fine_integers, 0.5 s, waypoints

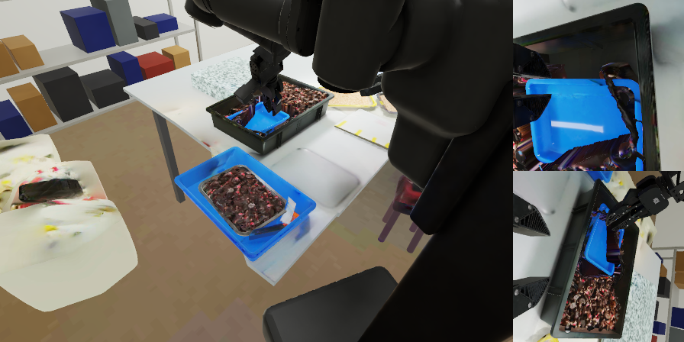R 437 -184 213, 54 64 -54, 77 -64 -1, 50. L 540 105 122, 30 -24 -92, 89 42 18, 21. Camera -314 452 657, 70 -23 -67, -32 -95 0
43720,-18393,21307,-22241,-10318,-12036,4950,53969,10477,12166,15094,23019,-553,2144

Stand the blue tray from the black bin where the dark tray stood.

43716,-18375,21286,-22238,-10317,-12028,4960,54271,10844,5315,15273,22930,-605,2080
